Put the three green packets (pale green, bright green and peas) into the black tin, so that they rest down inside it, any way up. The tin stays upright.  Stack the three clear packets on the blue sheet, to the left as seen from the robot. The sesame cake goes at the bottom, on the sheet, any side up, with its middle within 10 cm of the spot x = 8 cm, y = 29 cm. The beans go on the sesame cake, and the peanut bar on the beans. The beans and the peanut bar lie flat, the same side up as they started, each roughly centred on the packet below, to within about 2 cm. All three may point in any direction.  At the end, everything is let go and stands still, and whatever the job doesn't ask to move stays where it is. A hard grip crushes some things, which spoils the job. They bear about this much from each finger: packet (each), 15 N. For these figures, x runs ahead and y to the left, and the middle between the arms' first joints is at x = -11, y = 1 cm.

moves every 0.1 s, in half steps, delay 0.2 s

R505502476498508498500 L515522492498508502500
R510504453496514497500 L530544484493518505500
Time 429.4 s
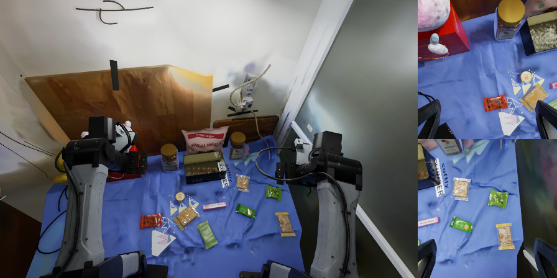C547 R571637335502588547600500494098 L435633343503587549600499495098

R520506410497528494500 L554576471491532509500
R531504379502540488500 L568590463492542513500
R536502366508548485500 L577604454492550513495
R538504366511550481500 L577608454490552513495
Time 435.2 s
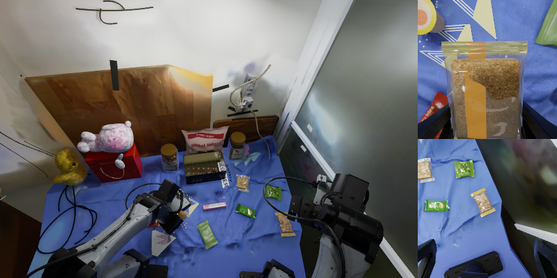C547 R578639304525588540592492462098 L468695318517597518569501428062

L507482511503504496500
L507482509503504496500
L507486509
L505494505
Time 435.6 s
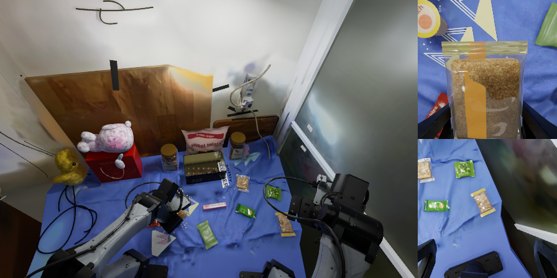C547 R578639304525588540592492462098 L468693319518597519569502427062

L504498503
L502498500
hold
hold
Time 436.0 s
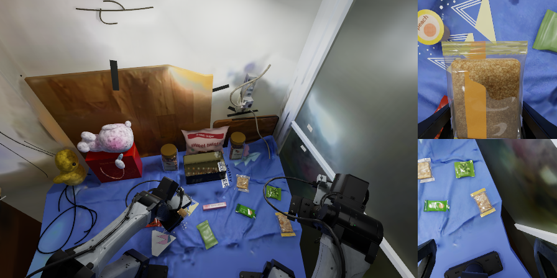C547 R578639304525588540592492462098 L468692320519596519568501426062

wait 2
L473500504500492500500
L448498509500486500500
L406502507502478502500
L379506502502476500500
L360512493502476502500
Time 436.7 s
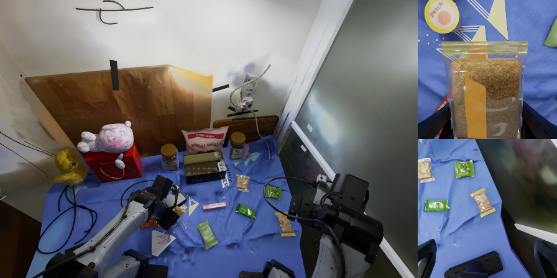C547 R578639304525588540592492462098 L462692321518596520574500432062

L359522481500478502500
L362526473498482500500
L367530470496484499500
L380538476496488497500
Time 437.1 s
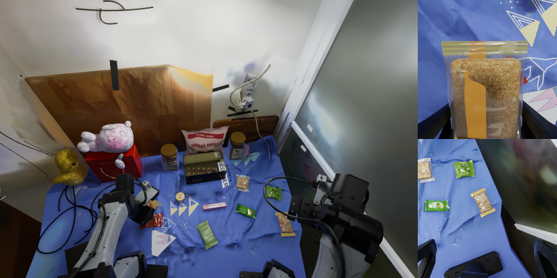C547 R578639304525588540592492462098 L436691323511596526589503454062

L387538489502488498500
L431548505506496501500
L477560509506504501500
L511558506502508498500
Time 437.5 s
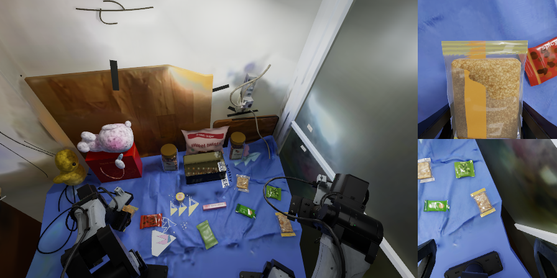C547 R578639304525588540592492462098 L414698319508597524595500469062

L528560488497504494500
L528542486495504493500
L526528487495502493500
L524520489497502494500
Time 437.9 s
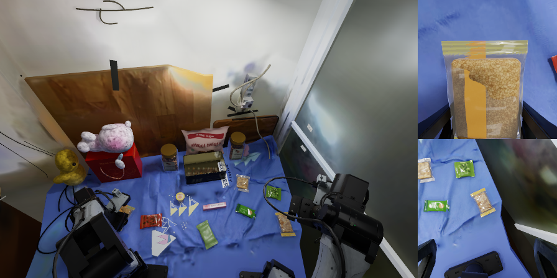C547 R578639304525588540592492462098 L410704322505596528595504468062

L522518489497502494500
L521518491497502494500
L521518491497502495500
L519514493
